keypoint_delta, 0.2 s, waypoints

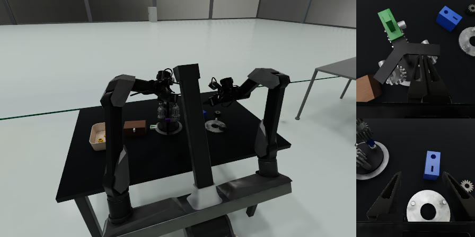R 176 512 1014, -57 51 65, 74 -1 67, 59. L -38 469 944, 23 63 74, 95 1 -30, 0. Camera 680, 0 53 85, 100 0 0

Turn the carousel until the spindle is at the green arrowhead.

R500500500497500497503500503 L517507523503506495504506496
